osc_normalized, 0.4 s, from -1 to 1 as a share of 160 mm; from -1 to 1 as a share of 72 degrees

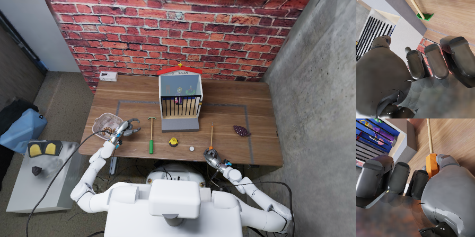R 401 -239 40, 92 -9 -39, -9 -100 1, 24, tips -18 -140 246, -17 -174 247, -3 -137 150, 18 -140 143, 34 -152 127. L 511 284 140, 29 -87 -41, 95 31 0, 37, tips -47 143 238, -47 189 238, -19 146 142, 0 151 132, 19 159 122. Camera -95 -1 1457, 46 1 -89, 6 -100 2

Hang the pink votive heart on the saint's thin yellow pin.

[0.013, -0.014, -0.105, -0.002, -0.001, -0.002, -0.07, -0.032, 0.062, 0.019, -0.021, -0.060, 0.016, 0.000, 0.000, 0.000, 0.000, 0.000, 0.000, 0.000, 0.000, 0.000, 0.000, 0.000, 0.000, 0.000, 0.000, 0.000, 0.22, 0.000, 0.000, 0.000, 0.000, 0.000, 0.000, 0.000, 0.000, 0.000, 0.000, 0.000, 0.000, 0.000, 0.000, 0.000]
